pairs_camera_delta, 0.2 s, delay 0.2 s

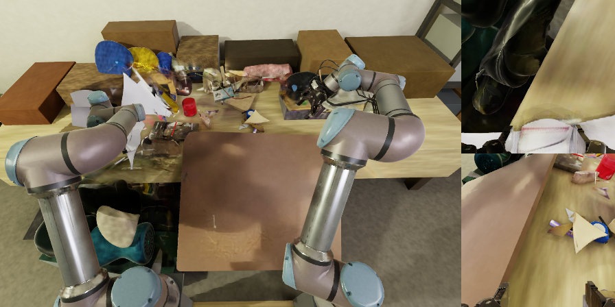R 349 -207 1136, -53 54 66, -23 -84 50, 88. L -558 -31 1202, 3 68 74, -47 -64 61, 72. Camera 922, -2 -63 -78

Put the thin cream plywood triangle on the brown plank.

R: position x=+0 y=+0 z=+0 grip=+1 | L: position x=-1 y=-18 z=-23 rotation rx=-0.2 ry=+0.0 rz=+0.0 grip=+16
